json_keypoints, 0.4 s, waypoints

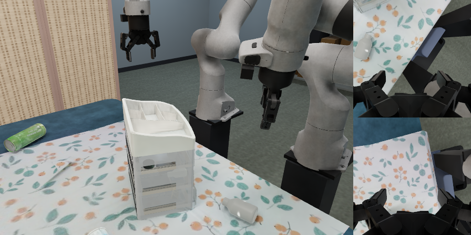R 318 -329 306, -1 2 -100, -97 25 1, 85. L 302 205 250, -23 -23 -94, -77 -55 32, 85. Camera 876 536 527, -59 -69 -42, -76 65 0
{"right": {"points": [319.1, -330.9, 425.9, 368.6, -341.8, 305.1, 267.0, -315.7, 306.7]}, "left": {"points": [329.3, 233.2, 363.9, 261.6, 176.0, 267.4, 342.1, 234.2, 233.5]}}

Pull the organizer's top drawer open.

{"right": {"points": [296.5, -392.2, 425.7, 342.7, -412.9, 304.9, 247.9, -367.9, 306.6]}, "left": {"points": [328.3, 224.9, 318.8, 273.9, 127.8, 249.8, 297.4, 212.4, 192.1]}}
